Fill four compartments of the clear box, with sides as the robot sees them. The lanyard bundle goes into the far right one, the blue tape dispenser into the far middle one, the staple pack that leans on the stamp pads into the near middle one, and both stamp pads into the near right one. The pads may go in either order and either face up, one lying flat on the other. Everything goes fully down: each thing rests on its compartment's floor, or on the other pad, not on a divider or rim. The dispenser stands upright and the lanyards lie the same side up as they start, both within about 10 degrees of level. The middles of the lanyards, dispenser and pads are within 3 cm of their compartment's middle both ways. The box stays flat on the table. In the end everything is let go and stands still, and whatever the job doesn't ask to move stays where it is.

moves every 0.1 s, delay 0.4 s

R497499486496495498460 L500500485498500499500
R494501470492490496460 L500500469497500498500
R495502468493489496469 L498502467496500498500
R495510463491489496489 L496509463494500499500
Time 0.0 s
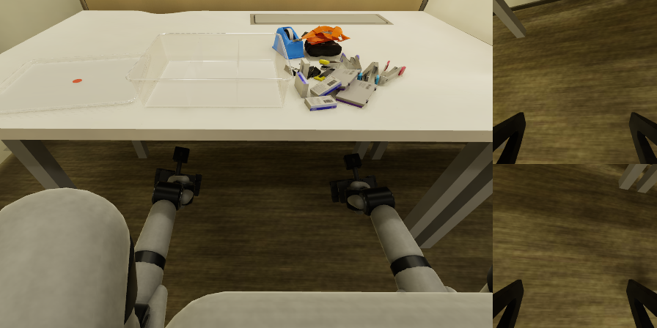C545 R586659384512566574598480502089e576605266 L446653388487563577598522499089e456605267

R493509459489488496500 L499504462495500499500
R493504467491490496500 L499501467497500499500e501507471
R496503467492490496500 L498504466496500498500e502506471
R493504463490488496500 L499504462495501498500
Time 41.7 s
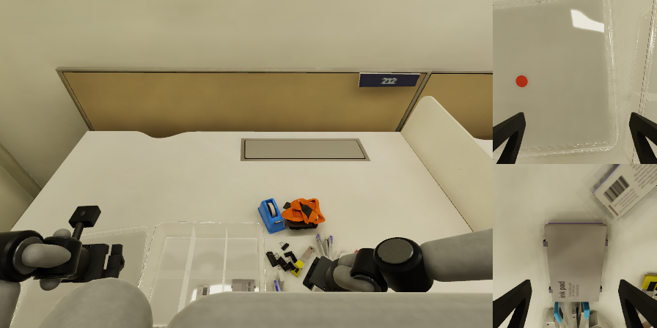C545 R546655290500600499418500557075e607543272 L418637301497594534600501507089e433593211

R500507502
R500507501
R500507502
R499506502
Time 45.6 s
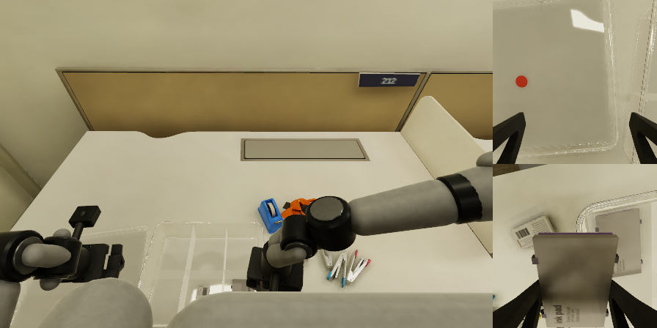C545 R509641289498599485401501516055e591548288 L418637301497594534600501507089e433593211

R484497498498494501490
R489498497498495501490
R491499500499497500490
R492499499499497500490
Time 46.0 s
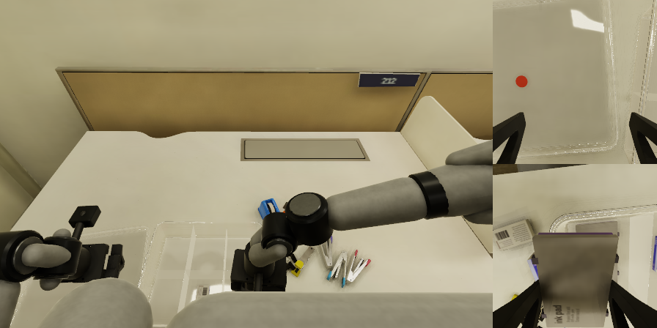C545 R502641288499598483400500509055e586551292 L418637301497594534600501507089e433593211

R491498498498496500490
R492498499498496500490
R493498499
R496498499
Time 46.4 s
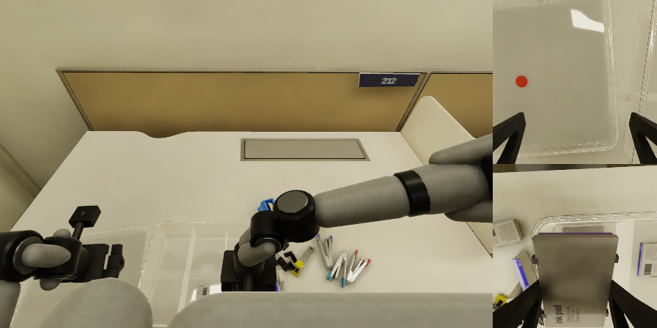C545 R499641288499598481400500504055e582553293 L418637301497594534600501507089e433593211

R498498499
hold
hold
R500506501
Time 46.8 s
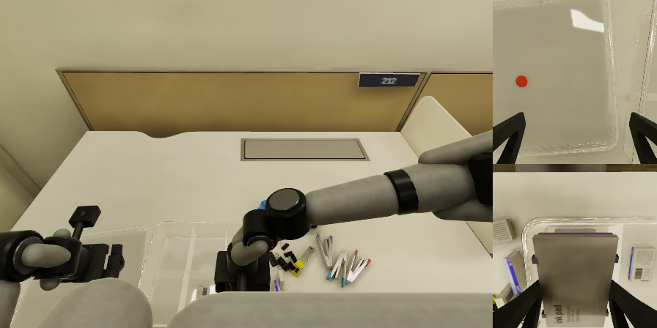C545 R497641287500598480400500501055e580554294 L418637301497594534600501507089e433593211

R501513502
R500518503501500501490
R499518503
R499518501502499500490
R499518501503499500490
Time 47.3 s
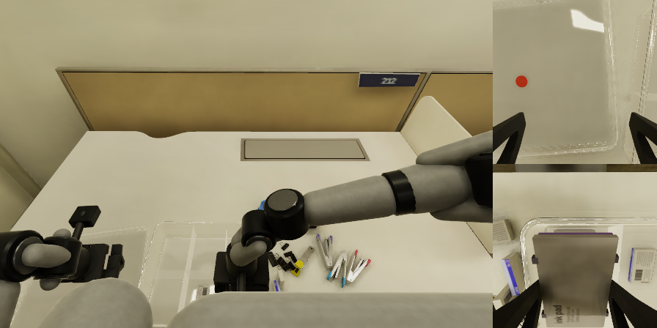C545 R497643288501598479400501501055e579555294 L418637301497594534600501507089e433593211

R498510500
R499510500504500500490
R499511501507500500490
R499512498507500500490
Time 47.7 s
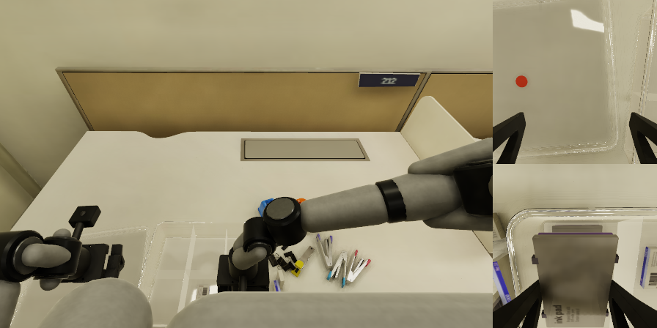C545 R497651290500598482400500501055e578559294 L418637301497594534600501507089e433593211

R499506498504500501490
R498504500504499501490
R499505501505499500490
R499507498505500500490
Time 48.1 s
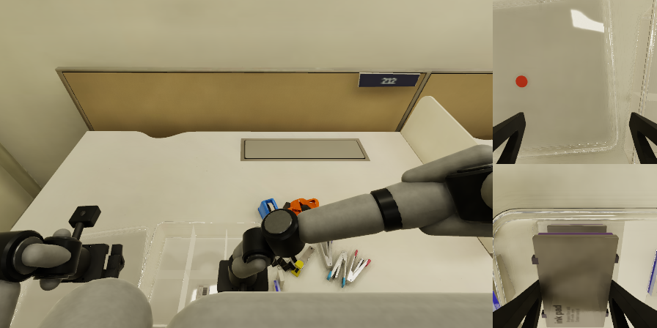C545 R497655290501599489400501501055e577561293 L418637301497594534600501507089e433593211

R498506498505500501490
R498506499505500501490
R498504499503499501490
R498501499
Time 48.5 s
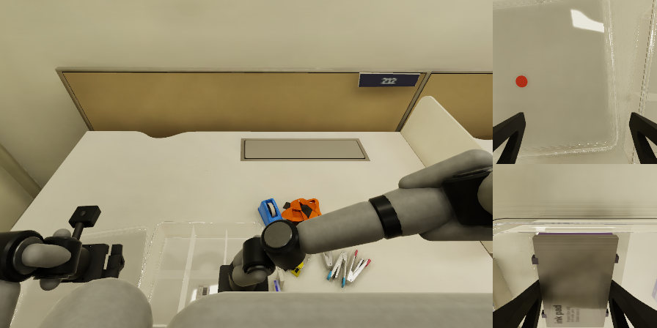C545 R497658290501600496400501501055e576562293 L418637301497594534600501507089e433593211

hold
hold
hold
R500499501501500500514
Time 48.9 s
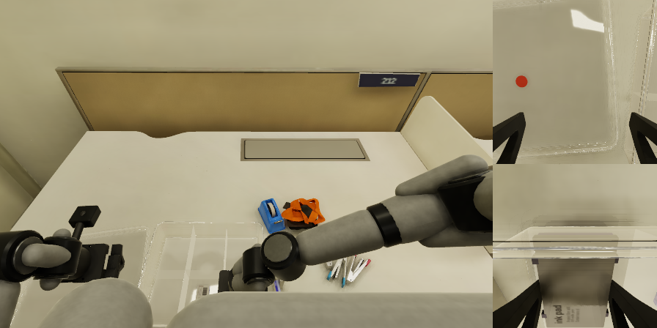C545 R497659289500600500400500501055e576563293 L418637301497594534600501507089e433593211

R500499501501500500506
hold
hold
hold
hold
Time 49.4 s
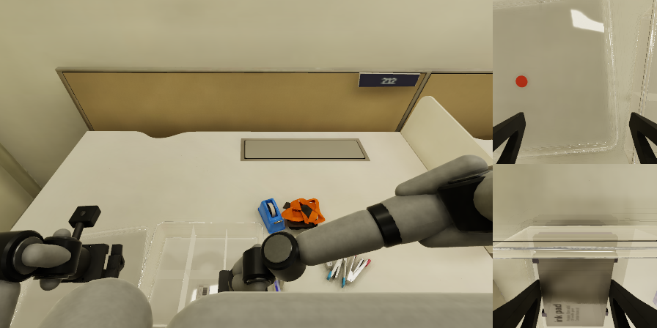C545 R497659289500600500400500500063e576563292 L418637301497594534600501507089e433593211

hold
R501481500
R502462500
R503450501
R508452507
R514459514500508498529
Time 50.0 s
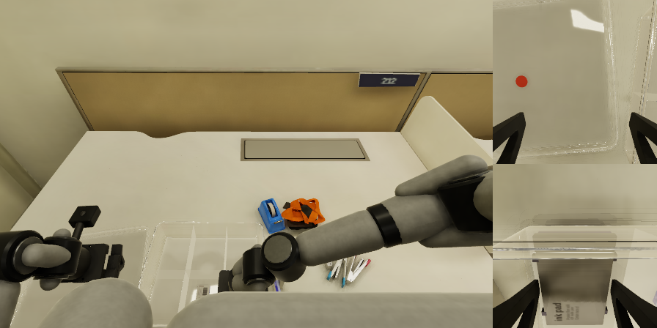C545 R496659289499600500400499500061e576562293 L418637301497594534600501507089e433593211

R518465520500514499529
R523480527500518499518
R527492528500519498500
R525498527500520498500
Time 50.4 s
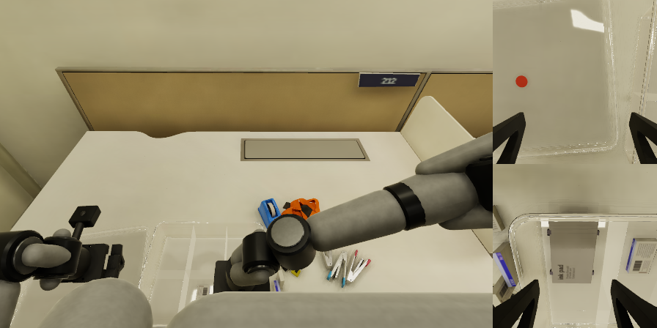C545 R496639288498600499400498502071e581553293 L418637301497594534600501507089e433593211

R523498526499520499500
R521497526499520500500
R522498525499520500500
R523499524499520500500
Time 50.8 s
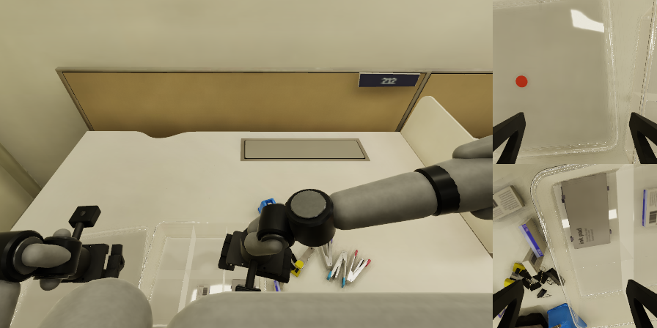C545 R505634300500600501404499527088e588547290 L418637301497594534600501507089e433593211

R523499524499520500500
R522499525499520500500
R523500525499520500500
R523500525500520500500
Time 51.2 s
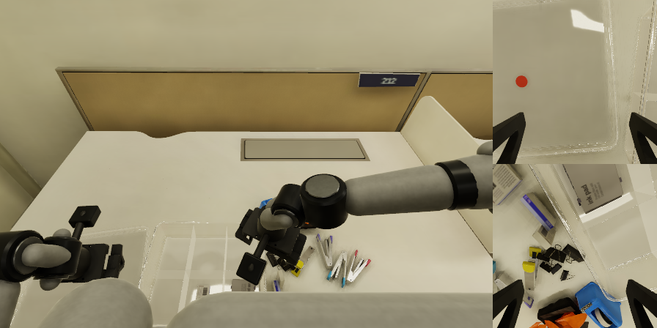C545 R513633310500600501414499552088e593546288 L418637301497594534600501507089e433593211

R523500525499520500500
R523500525499520500500
R523500525499521500500
R523500523499520500500
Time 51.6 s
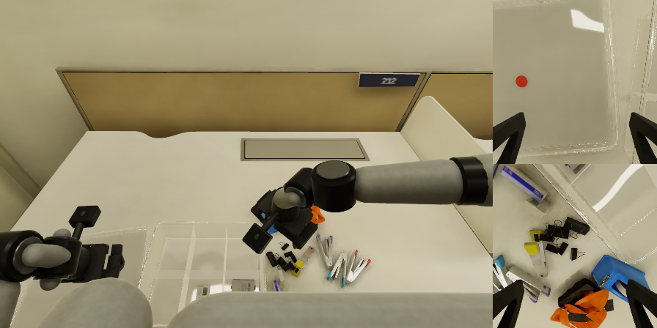C545 R521632320499600501431499573088e596547286 L418637301497594534600501507089e433593211

R522500524499520500500
R523500525499520500500
R522500525499520500500
R519504522499518500500
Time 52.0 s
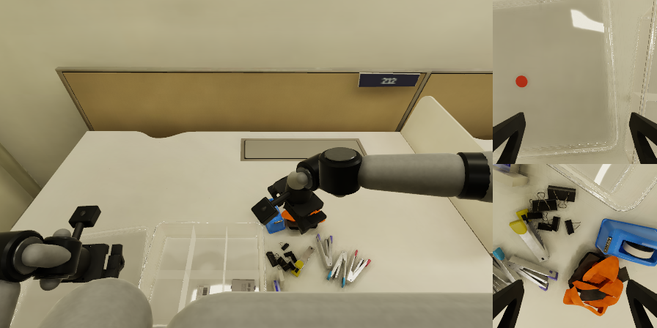C545 R527632329499600501451499587088e597548285 L418637301497594534600501507089e433593211

R515508518499516500500
R509509513499512501500
R504512507499507501500
R502512503500503501500
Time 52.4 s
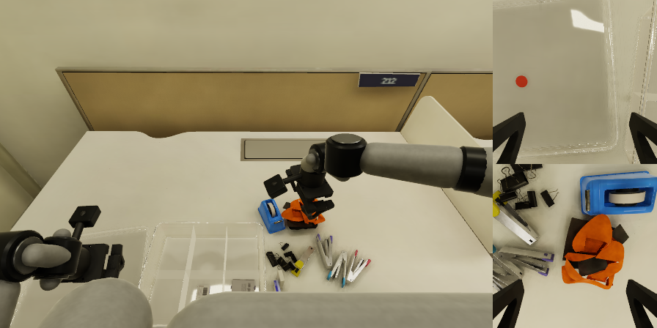C545 R538631341500600501480499598088e597550285 L418637301497594534600501507089e433593211

R500512500
R500510501499502501500
R501508503
R500506503
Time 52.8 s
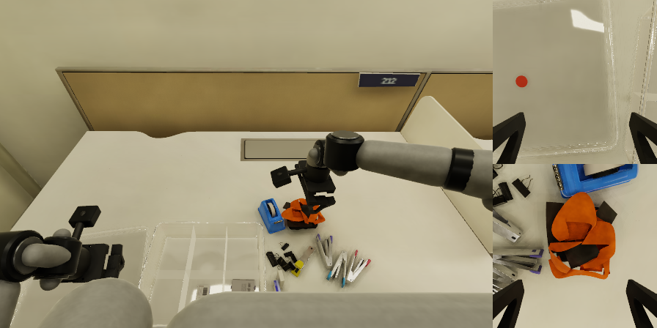C545 R541635345500600501491499600088e596553286 L418637301497594534600501507089e433593211

R500507501
R500507502500501500500
R499505502
R499501502
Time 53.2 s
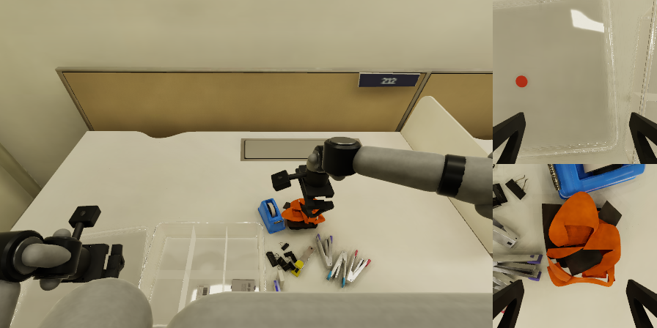C545 R542640345500600500493500600088e595556286 L418637301497594534600501507089e433593211

hold
hold
hold
hold
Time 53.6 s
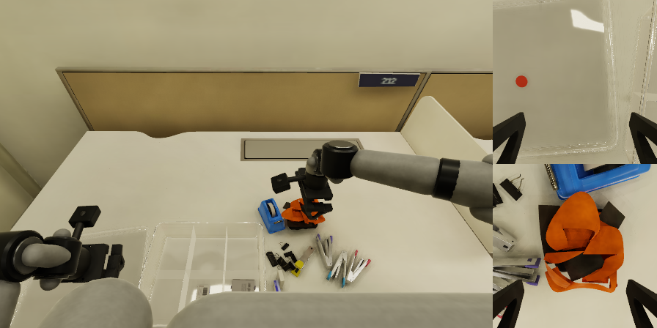C545 R541642346500600500494500600088e594557286 L418637301497594534600501507089e433593211

hold
hold
hold
R500509503500499500500
R499517506500498500500
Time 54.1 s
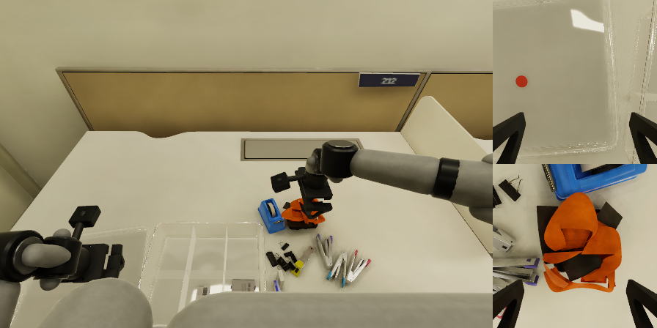C545 R541642346500600500494500600088e594558286 L418637301497594534600501507089e433593211

R498515503
R495511500
R496509501
R497510501
R498507499
R498505500
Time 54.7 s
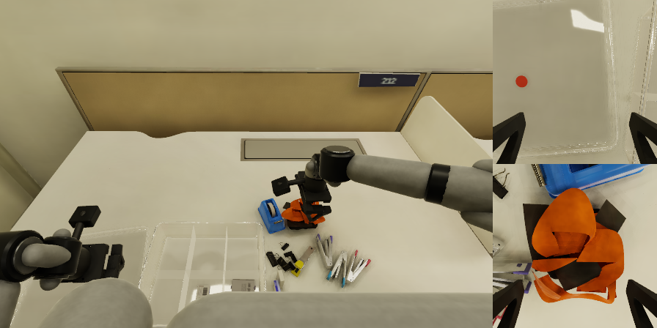C545 R542647348500600500493500600088e592561287 L418637301497594534600501507089e433593211

R497504501
R497506500
R498507499
R498507499
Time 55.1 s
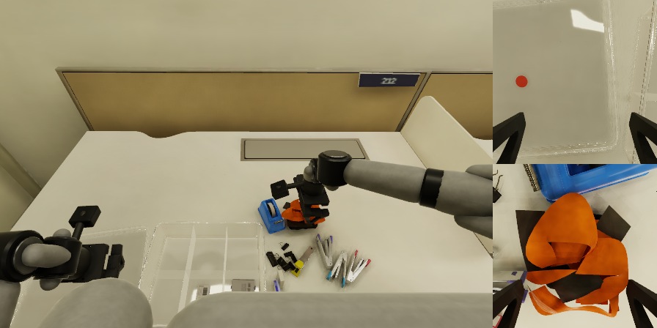C545 R542650348500600500493500600088e591562287 L418637301497594534600501507089e433593211

R498504500
R497501500
R497498501
R497498501
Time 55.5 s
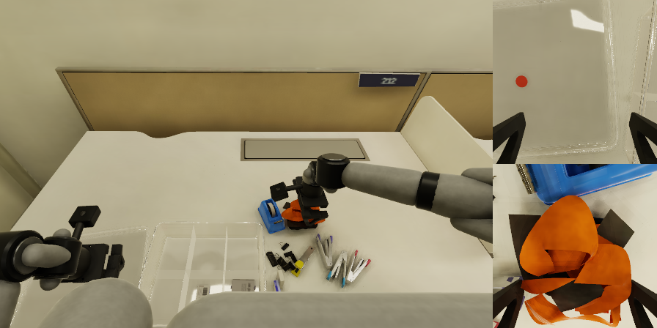C545 R542653348500600500493500600088e591564287 L418637301497594534600501507089e433593211

R498498500
R498498500
R498498500
hold
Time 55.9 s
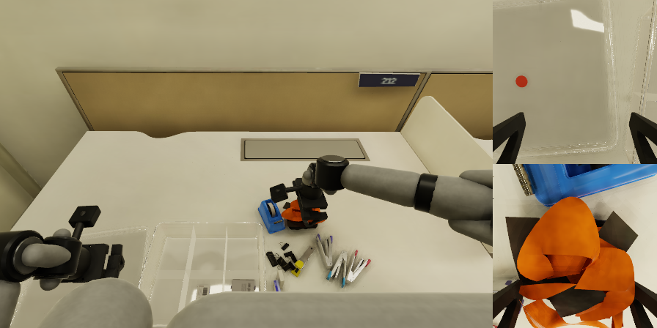C545 R542654348500600500493500600088e590565287 L418637301497594534600501507089e433593211

hold
R500499500501499500495
R500499500500500500495
R500499500500500500490
R501500499500500500490
R500500499500500500490
R501499500500500500490
R500499500500500500490
R500499500500500500490
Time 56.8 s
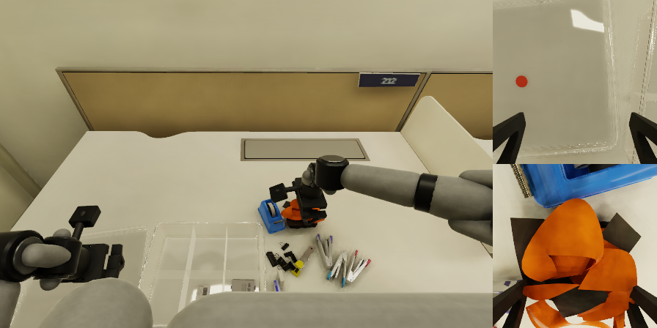C545 R541654348500600500493500600079e590565287 L418637301497594534600501507089e433593211

R500499500500500500495
R500499500500500500495
R500482500500500500495
R500466500500500500505
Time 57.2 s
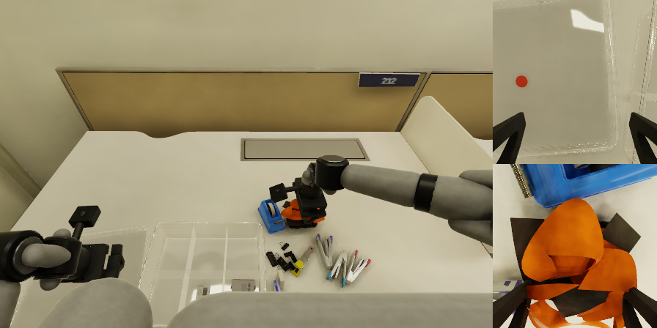C545 R541654348500600500493500600073e590564287 L418637301497594534600501507089e433593211

R501455501
R505453504501500499500
R496462497500492499500
R489471490500485499500
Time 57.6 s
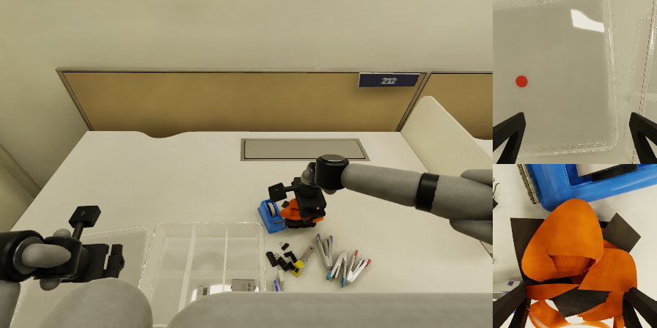C545 R540651347499600500491500600073e591563287 L418637301497594534600501507089e433593211

R483484486500481500500
R483492488500482499500
R485497489500482499500
R482499488500481499500
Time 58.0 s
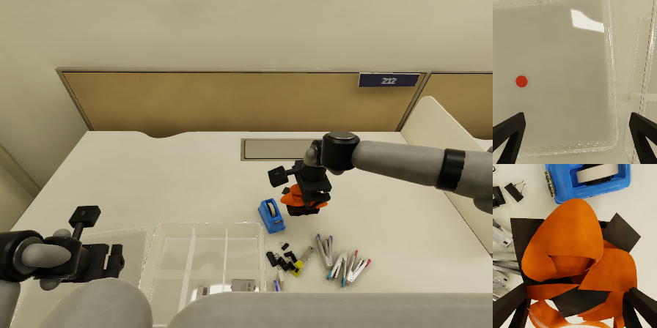C545 R538635347499600501484499599073e595554287 L418637301497594534600501507089e433593211

R479498488501481500500
R478498488501481500500
R478497488500480500500
R479498488500481500500
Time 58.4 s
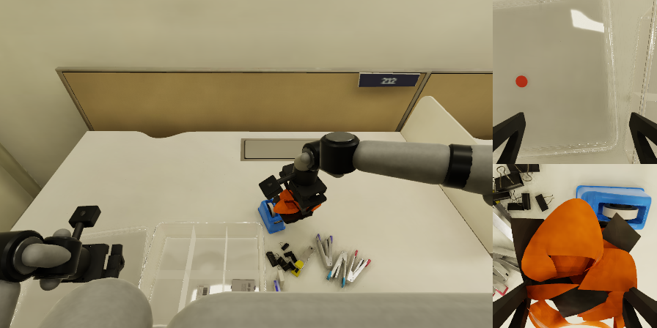C545 R531633340499600500456500590073e595550287 L418637301497594534600501507089e433593211

R479498489501481500500
R480499488501481500500
R479499488500481499500
R479499489500481499500
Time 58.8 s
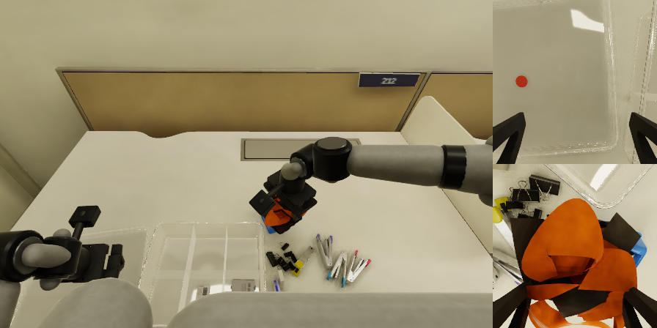C545 R523633335499600500437500577073e593549288 L418637301497594534600501507089e433593211

R479499490501481500500
R480500489501481500500
R481500489501481499500
R480499489501481499500
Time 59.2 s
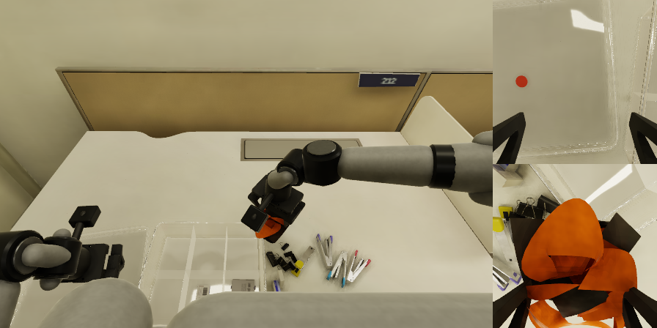C545 R513633329499600499416499555073e590549291 L418637301497594534600501507089e433593211

R480499490500482500500
R484499492500485500500
R488500494501488499500
R493499497501493499500
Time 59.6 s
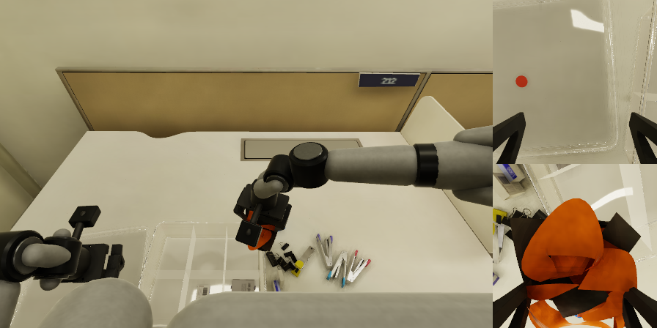C545 R505634324499600500405499531073e586550293 L418637301497594534600501507089e433593211

R494499498501494499500
R495499498501494499500
R494500497500494500500
R494500497500494500500
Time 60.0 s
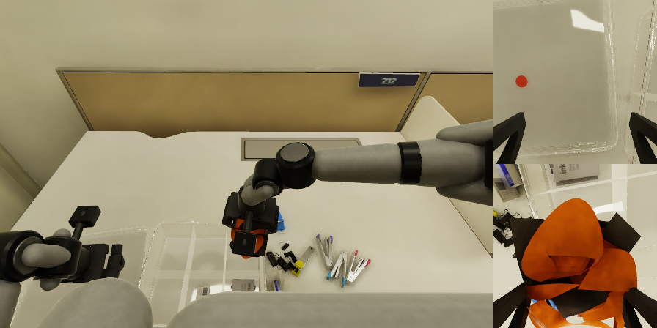C545 R500634321498600499401498515073e582550295 L418637301497594534600501507089e433593211

R494500498501494499500
R493499497501494499500
R495499498500495500500
hold
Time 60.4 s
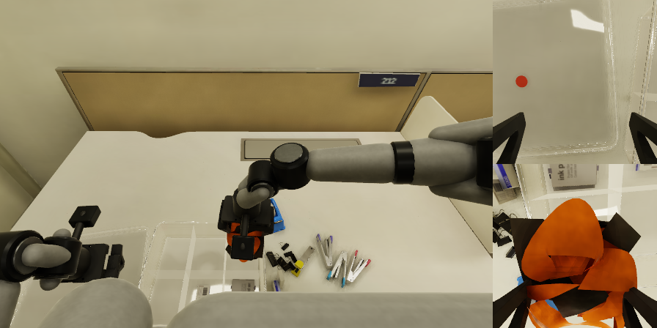C545 R498634319499600499400499507073e580550296 L418637301497594534600501507089e433593211

R501499503
R500499502
R500499502
R500499502
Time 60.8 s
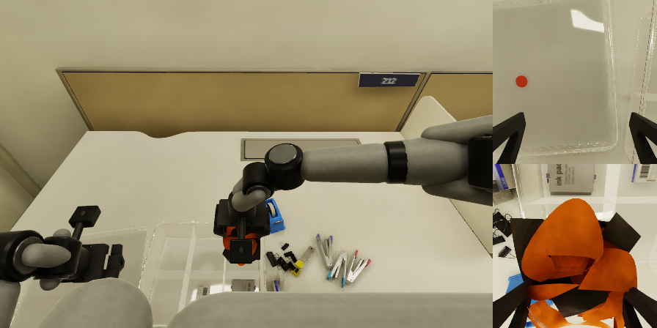C545 R496634318499600499400499501073e578550296 L418637301497594534600501507089e433593211

hold
hold
hold
R501506501
R501512502
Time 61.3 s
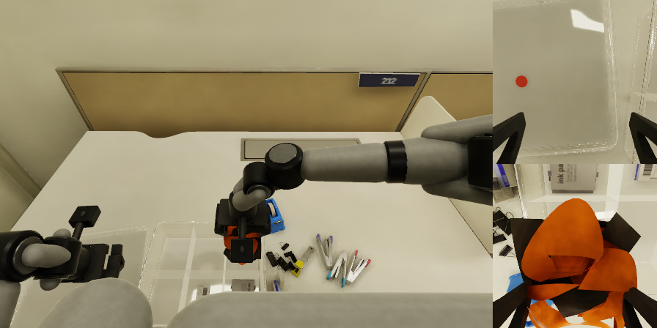C545 R496634318499600499400499501073e578551296 L418637301497594534600501507089e433593211

R501517501
R499519496
R499519495
R498518496
R499517497
R499515496
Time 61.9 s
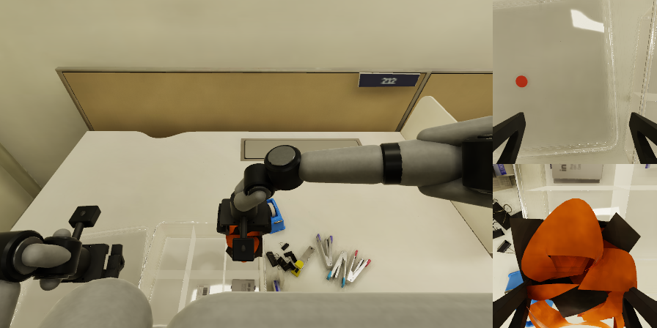C545 R497639321500600501400500501073e577552297 L418637301497594534600501507089e433593211

R499512496
R498507496
R498506497
R498507497
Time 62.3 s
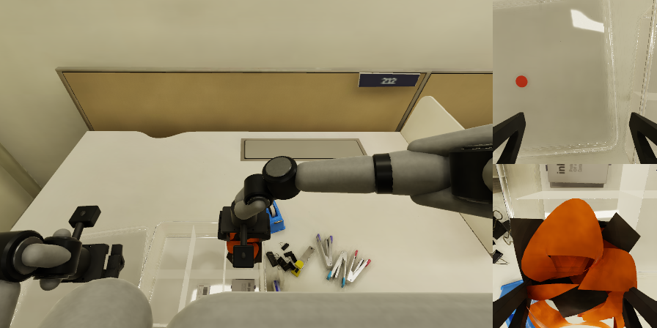C545 R497645321500600501400500501073e576556296 L418637301497594534600501507089e433593211

R499509497
R499509496
R499508496
R499505496
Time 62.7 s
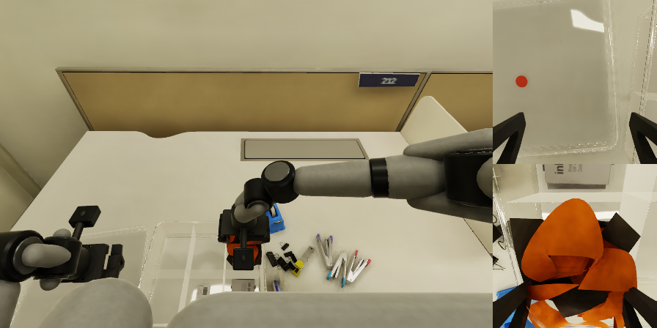C545 R497648321500600501400500501073e575557296 L418637301497594534600501507089e433593211

R499502497
R499501497
R499501497
R499501497
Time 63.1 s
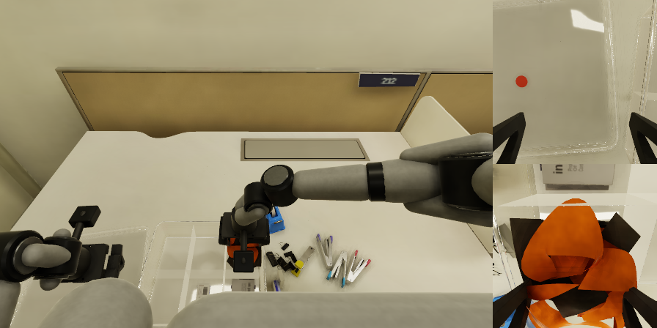C545 R497651321500600501400500501073e574559296 L418637301497594534600501507089e433593211

R499501497
R499501498
hold
hold
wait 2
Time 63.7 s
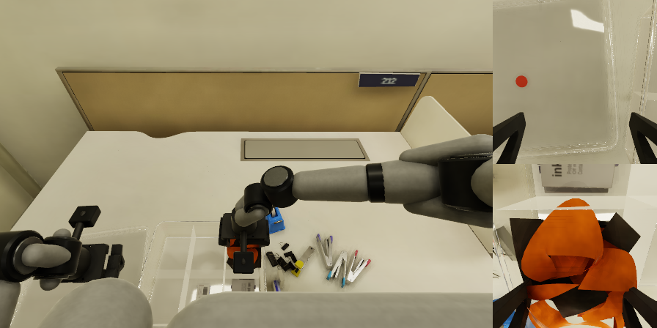C545 R497651320500600500400500501073e574559296 L418637301497594534600501507089e433593211

R500499499500500500514
R500499499500500500508
hold
hold
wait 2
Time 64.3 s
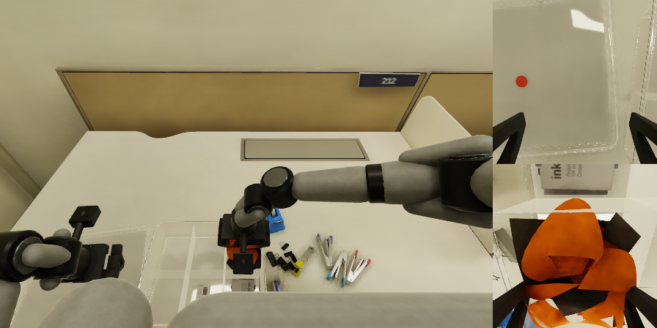C545 R497651320500600500400500501082e574559296 L418637301497594534600501507089e433593211

R501482501
R501464501
R505454509501498500495
R512455522502497500495
R521472529501494499490
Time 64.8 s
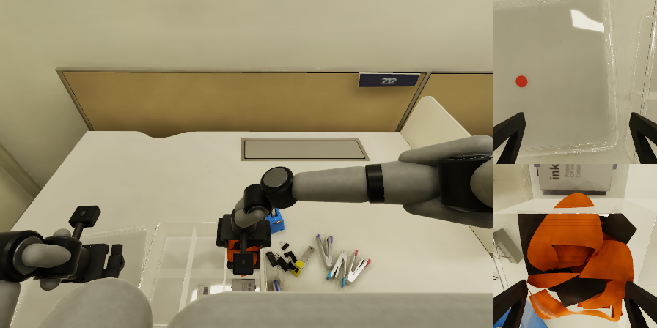C545 R496650319499600499400499500081e575557296 L418637301497594534600501507089e433593211

R525486531500492499490
R524494531500493499490
R523495531501493499494
R521493533501492500500
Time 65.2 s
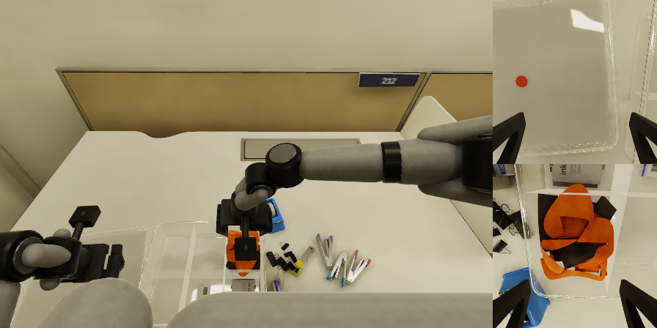C545 R499635323499600500400499493074e578550297 L418637301497594534600501507089e433593211

R520493532501492500500
R516497529501492501500
R512501524500493501500
R511504520500495501500
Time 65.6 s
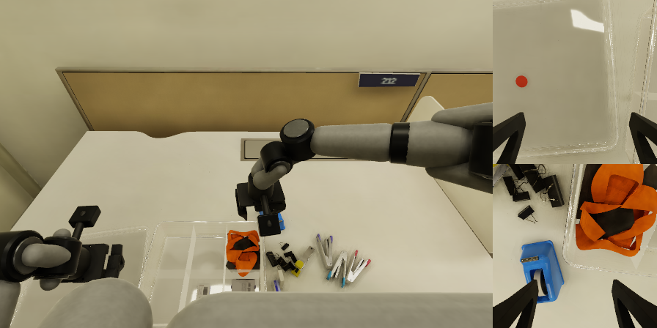C545 R509634335500600499402500482063e577547298 L418637301497594534600501507089e433593211

R506503513500496501500
R501507505
R498509502
R498510500499499501500
